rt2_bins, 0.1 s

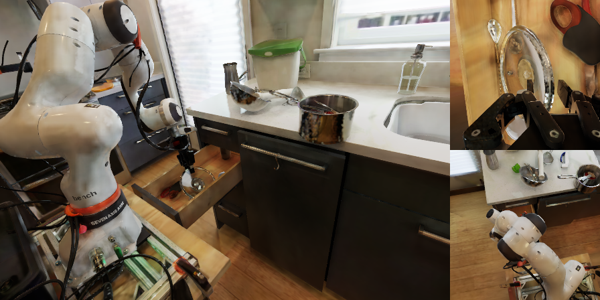R 406 168 -223, -22 -43 -88, 8 89 -45, 36. Camera -87 -569 366, 62 61 -50, 64 -76 -13

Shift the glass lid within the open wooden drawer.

0 128 128 128 128 128 128 147
